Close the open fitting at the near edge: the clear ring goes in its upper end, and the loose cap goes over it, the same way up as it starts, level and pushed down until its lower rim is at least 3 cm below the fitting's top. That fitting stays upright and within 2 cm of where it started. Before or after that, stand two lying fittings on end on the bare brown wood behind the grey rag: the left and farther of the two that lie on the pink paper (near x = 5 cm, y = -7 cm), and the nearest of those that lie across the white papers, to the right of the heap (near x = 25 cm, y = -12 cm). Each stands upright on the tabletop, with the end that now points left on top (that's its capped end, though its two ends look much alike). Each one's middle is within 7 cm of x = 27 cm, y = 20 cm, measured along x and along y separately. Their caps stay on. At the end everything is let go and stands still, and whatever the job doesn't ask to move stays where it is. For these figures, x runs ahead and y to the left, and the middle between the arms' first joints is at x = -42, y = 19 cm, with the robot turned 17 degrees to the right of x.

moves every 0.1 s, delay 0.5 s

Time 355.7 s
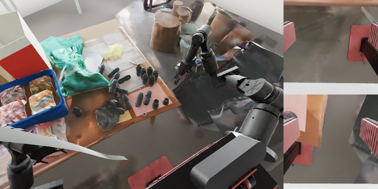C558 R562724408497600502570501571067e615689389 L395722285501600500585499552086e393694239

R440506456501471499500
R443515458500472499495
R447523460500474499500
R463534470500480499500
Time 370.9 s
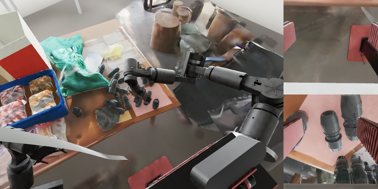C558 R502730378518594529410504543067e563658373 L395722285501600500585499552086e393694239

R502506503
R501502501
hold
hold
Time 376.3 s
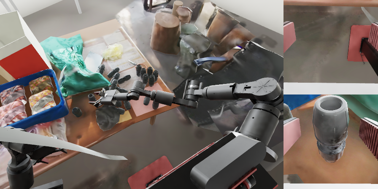C558 R416740386418552525529500596072e572689355 L395722285501600500585499552086e393694239

R533484499504499496500
R540484503507497492500
R547486519515492482500
R552488533522489473500
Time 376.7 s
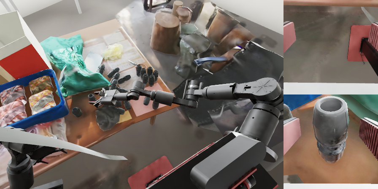C558 R417739385418552525530501595072e574690356 L395722285501600500585499552086e393694239

R552491545524489470500
R551495549525488469500
R550500552524489469500
R548500554524489470500
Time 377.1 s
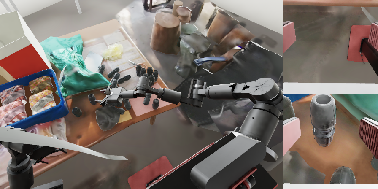C558 R433734387425561526522486596072e580691363 L395722285501600500585499552086e393694239

R541501547521491474500
R535502542519492477500
R523505531514494483500
R513507522510496488500
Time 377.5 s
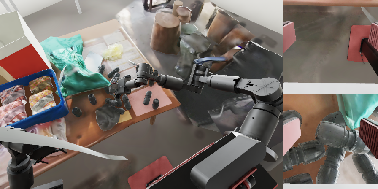C558 R455732405451577540490450586072e578679377 L395722285501600500585499552086e393694239

R504508514505498494500
R498507508
R498504504
hold
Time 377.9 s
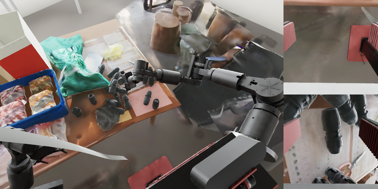C558 R469734422471578555461437568072e575670381 L395722285501600500585499552086e393694239

hold
hold
R497508505501500499489
R494515509501499498489
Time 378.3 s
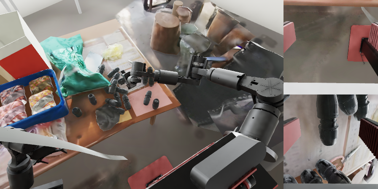C558 R470737425474577558456437564072e574669380 L395722285501600500585499552086e393694239

R491523512500499498491
R489526515500499499500
R491523513
R494519511
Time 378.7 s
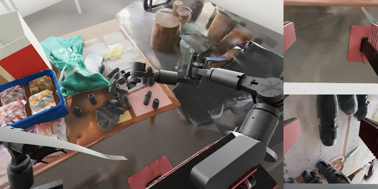C558 R469738426474577559456437564070e572668379 L395722285501600500585499552086e393694239

R495516510
R495514510
R496510507
R498508505
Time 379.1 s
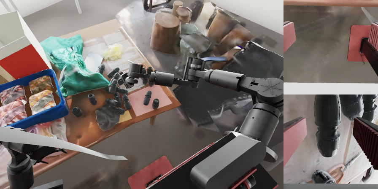C558 R466748432475577559453437562058e569668375 L395722285501600500585499552086e393694239

R499505503500499500471
R500504501500499500471
R500502501500500500478
R500501500500501500487
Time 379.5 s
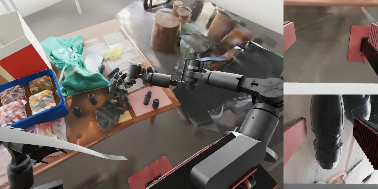C558 R464753435475577559453437562058e565667372 L395722285501600500585499552086e393694239

R500500500500500500488
R500500500500500500488
hold
hold
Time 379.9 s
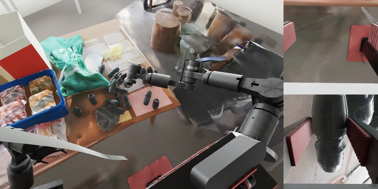C558 R463754437474577559453437562043e564666370 L395722285501600500585499552086e393694239

R501500500499500500519
R501501500499500500519
R499501502500500500516
R497502504500500500505
R498502502
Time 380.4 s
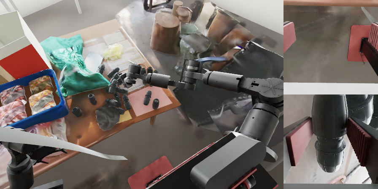C558 R463754437475577559453437562043e564666370 L395722285501600500585499552086e393694239

hold
R500502500500500500470
R500503500500500500470
R501502500500500500478
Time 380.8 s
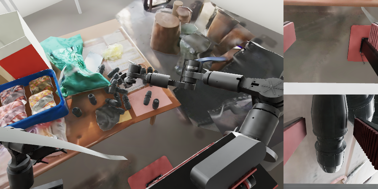C558 R463755437475577558453437562060e564666370 L395722285501600500585499552086e393694239

R501501500500500500486
R500501500499500500486
R500501500499500500486
hold
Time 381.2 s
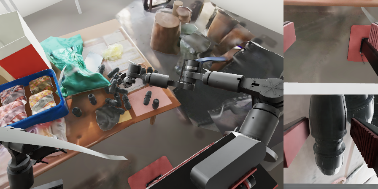C558 R462755438475577559453437562048e563665369 L395722285501600500585499552086e393694239

hold
hold
R509500502
R519499504
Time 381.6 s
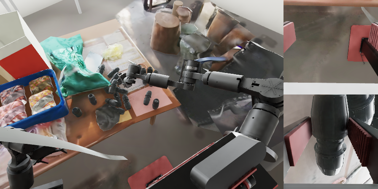C558 R462755438474577559453437562045e563665369 L395722285501600500585499552086e393694239

R523497505
R521494505
R512474503
R505456502
R491444490497500506490
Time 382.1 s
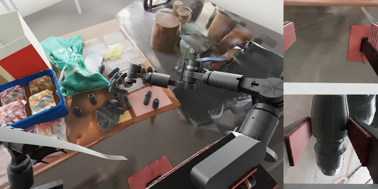C558 R464755438474577558454437563045e565667371 L395722285501600500585499552086e393694239

R481439478493500511490
R474446466489500516490
R470453458487501519490
R465458452486501521490
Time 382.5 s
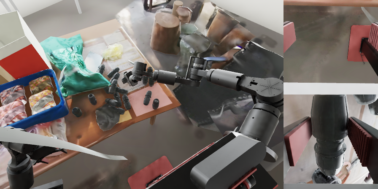C558 R472747438475578558453438563045e575669381 L395722285501600500585499552086e393694239

R461460449486501522490e503516493
R459466447484501523490e502523487
R458471445483501524490
R457478445483501525490
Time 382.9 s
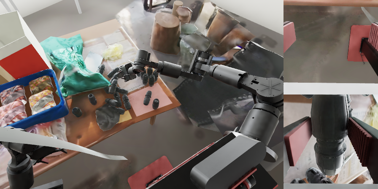C558 R461725425459578547467439572045e578667385 L395722285501600500585499552086e393694239

R456483444482500526490
R457494445481500527490
R457502446481501527490
R462518449483502524490
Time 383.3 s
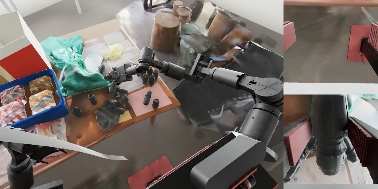C558 R445710405435569532489450586045e580675381 L395722285501600500585499552086e393694239

R466528452484501522490
R474543462486501518490
R481551471489501514490
R488551482493501509490
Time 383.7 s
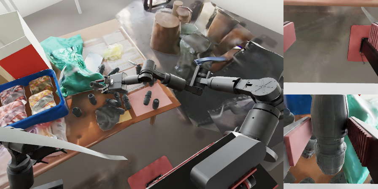C558 R426705382412544517505473596045e583688370 L395722285501600500585499552086e393694239

R492546490495500506490
R495536496498500504490
R497530499501500503490
R499520499
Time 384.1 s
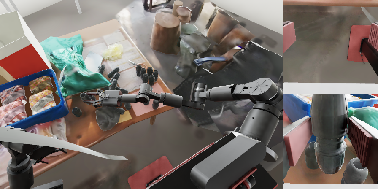C558 R414719368403521513512495599045e583697357 L395722285501600500585499552086e393694239

R499513498
R499507499
R499504499
R500503500
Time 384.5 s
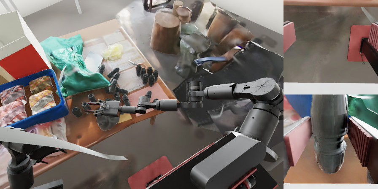C558 R412734365402516513513501599045e578693357 L395722285501600500585499552086e393694239

R500502500
R500500500500500500529
R500499500500500500529
R500500501500500500525
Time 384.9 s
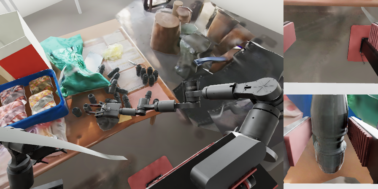C558 R412740365402515513514501599045e574690356 L395722285501600500585499552086e393694239

R500500501500500500508
hold
hold
hold
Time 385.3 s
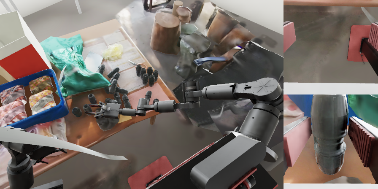C558 R412740365402515513513501599056e574689355 L395722285501600500585499552086e393694239

R512499501
R525498501
R537494500
R542488498
R537477498
R530470499
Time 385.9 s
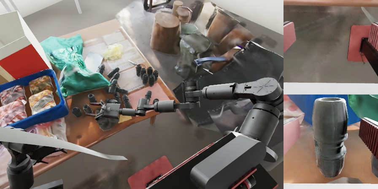C558 R413739364402514512512499599072e578692356 L395722285501600500585499552086e393694239

R521471499
R516475498
R508488499
R503497500
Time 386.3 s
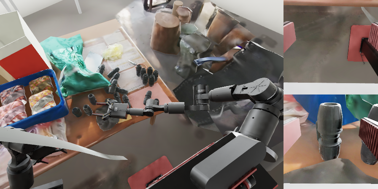C558 R426736363402515512512499599072e593702357 L395722285501600500585499552086e393694239

hold
hold
hold
hold
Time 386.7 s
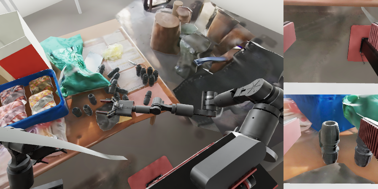C558 R434725362402515513513500599072e604709351 L395722285501600500585499552086e393694239

hold
hold
hold
hold
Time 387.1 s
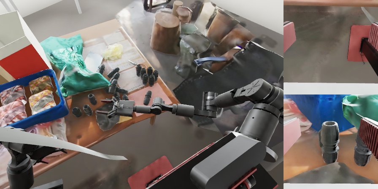C558 R434724362402515513513501599072e605710350 L395722285501600500585499552086e393694239

hold
hold
hold
hold
